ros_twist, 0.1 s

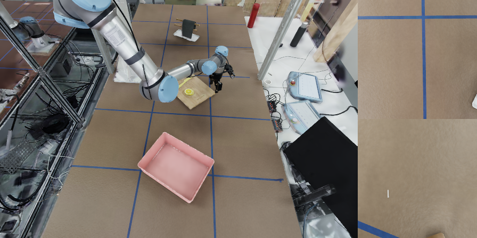R 623 -178 35, 0 -1 -100, 37 -93 1, 87. L 391 817 240, 0 -3 -100, -3 -100 3, 87. Camera 434 -1137 996, -4 57 -82, 100 7 0

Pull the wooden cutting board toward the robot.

right_twist: {linear: {x: -0.003, y: 0.004, z: -0.018}, angular: {x: 0.00, y: 0.00, z: 0.00}}
right_gripper: {position: 0.087}
left_twist: {linear: {x: -0.008, y: -0.048, z: 0.000}, angular: {x: 0.00, y: 0.00, z: 0.00}}
left_gripper: {position: 0.087}
